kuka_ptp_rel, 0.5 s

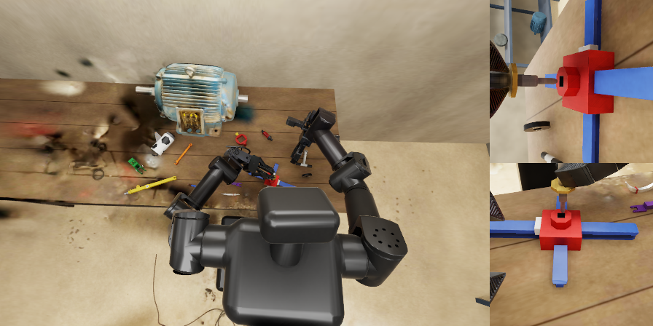R joints -56 -12 58 -39 17 36 102, 407 -138 116, -58 29 -76, 75 -19 -64, 49. L joints -12 24 -33 -91 172 -3 75, 309 -30 127, -23 -83 -52, 96 -27 0, 14. Camera 50 92 1179, 29 2 -96, 8 -100 0

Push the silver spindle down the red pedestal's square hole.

R: GRIP(50.0)
L: PTP_REL {A1 0.57, A2 -3.58, A3 2.21, A4 6.60, A5 -3.47, A6 5.33, A7 0.94}
L: GRIP(0.0)
